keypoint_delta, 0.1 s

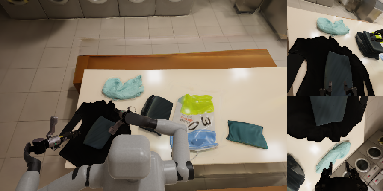R -182 1120 534, -38 77 52, -76 -58 30, 35. L -475 1165 389, 53 65 55, 85 -40 -34, 35. Camera 1351, 0 86 51, 100 0 0

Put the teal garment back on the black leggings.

R503504501506504497498500501 L497500500501499501493502503
